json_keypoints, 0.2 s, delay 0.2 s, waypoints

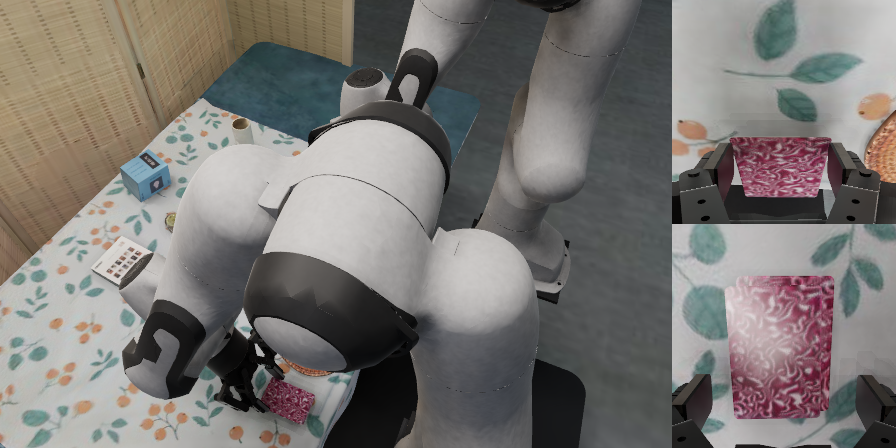R 336 -249 31, 0 1 -100, -64 -77 0, 79. L 306 245 44, -56 0 -83, 3 -100 -2, 52. Camera 69 491 926, 25 -56 -79, -92 -40 0
{"right": {"points": [336.5, -250.1, 150.7, 367.5, -210.8, 30.8, 304.4, -287.4, 30.5]}, "left": {"points": [372.6, 244.9, 143.4, 307.1, 208.4, 42.9, 304.8, 280.7, 44.2]}}

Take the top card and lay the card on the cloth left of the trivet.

{"right": {"points": [343.7, -250.1, 136.0, 374.7, -211.2, 16.1, 313.4, -289.0, 15.9]}, "left": {"points": [377.1, 251.8, 124.0, 309.0, 222.4, 24.7, 309.4, 284.4, 25.4]}}
